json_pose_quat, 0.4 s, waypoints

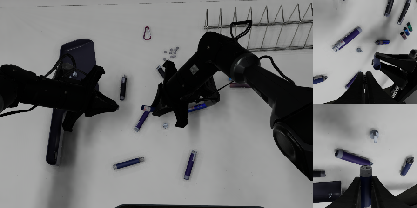R 346 50 70, -20 57 -80, -97 -20 10, 12. L 335 152 118, 12 -71 -70, 55 -54 64, 2. Camera 0 -18 863, 41 8 -91, 3 -100 -8
{"right": {"position": [0.346, 0.050, 0.070], "rotation": [0.161, -0.724, 0.612, 0.275], "gripper": 0.012}, "left": {"position": [0.335, 0.152, 0.118], "rotation": [0.384, 0.876, 0.287, -0.056], "gripper": 0.002}}

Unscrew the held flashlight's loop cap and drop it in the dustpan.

{"right": {"position": [0.384, -0.070, 0.062], "rotation": [0.085, -0.734, 0.665, 0.104], "gripper": 0.000}, "left": {"position": [0.392, 0.249, 0.087], "rotation": [0.120, 0.986, 0.107, 0.042], "gripper": 0.000}}
